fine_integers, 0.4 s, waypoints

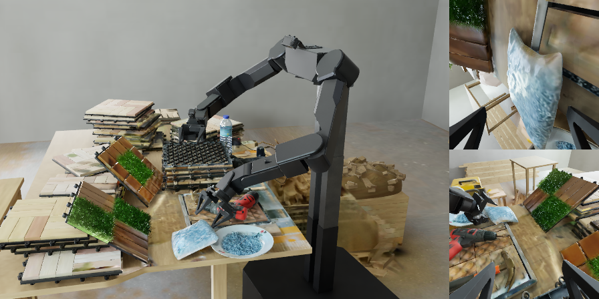R 492 -113 231, 51 82 -28, 85 -53 0, 72. L 541 270 78, 72 17 -67, -68 -2 -73, 85. Camera 984 1687 878, -32 -88 -34, -94 34 0
49205,-11298,23113,-18627,-10319,-13963,7226,54137,26971,7755,-17626,16048,-5969,8482

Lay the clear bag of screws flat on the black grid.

49184,-11303,23123,-18634,-10338,-13945,7240,57242,28096,6303,-17234,15080,-6121,8546
